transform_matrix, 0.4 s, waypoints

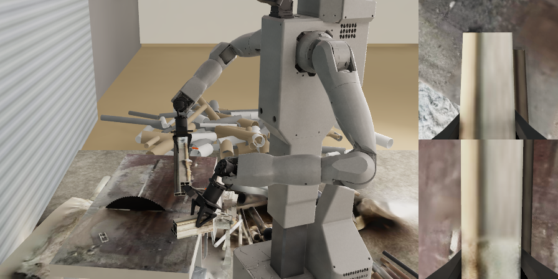R 408 -295 80, 6 37 -93, 96 -28 -5, 42. L 542 276 42, 56 4 -82, 7 -100 -1, 42. Camera 1018 1694 892, -33 -88 -34, -94 35 0
right matrix: 0.275 0.959 0.064 0.408 0.885 -0.279 0.372 -0.295 0.375 -0.045 -0.926 0.080; gripper: 0.042
left matrix: 0.823 0.070 0.564 0.542 0.054 -0.998 0.045 0.276 0.566 -0.006 -0.824 0.042; gripper: 0.042

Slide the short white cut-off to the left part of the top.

right matrix: 0.281 0.952 0.122 0.465 0.871 -0.306 0.384 -0.325 0.403 -0.001 -0.915 0.098; gripper: 0.000
left matrix: 0.822 0.070 0.565 0.567 0.055 -0.998 0.042 0.284 0.567 -0.003 -0.824 0.046; gripper: 0.000
